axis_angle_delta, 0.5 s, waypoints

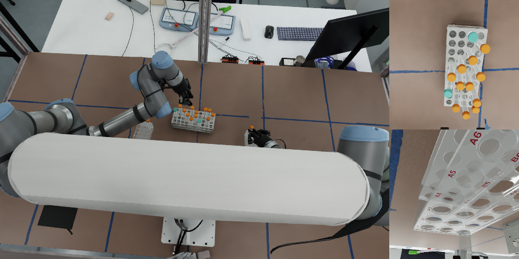R 447 -300 116, 74 39 -55, -46 89 1, 15. L 511 39 294, -1 -36 -93, 100 -4 0, 36. Camera -151 -27 1394, 42 3 -91, 7 -100 0

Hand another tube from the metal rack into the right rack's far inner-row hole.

right position: 0.0 0.0 -1.2; rotation: -0.67 -0.06 -0.74 0.1; gripper: 0.0
left position: -0.3 0.3 -1.1; rotation: -0.66 -0.05 0.75 19.5; gripper: 3.6
